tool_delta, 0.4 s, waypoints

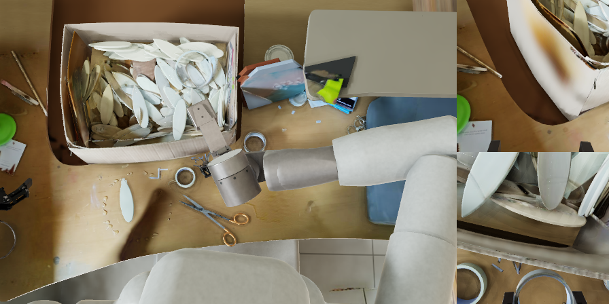R -22 1018 218, -14 94 31, 91 0 41, 51. L -447 937 167, 32 58 75, 92 1 -40, 70. Camera 1080, 0 97 23, 100 0 0

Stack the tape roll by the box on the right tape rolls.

R495505494501500500489
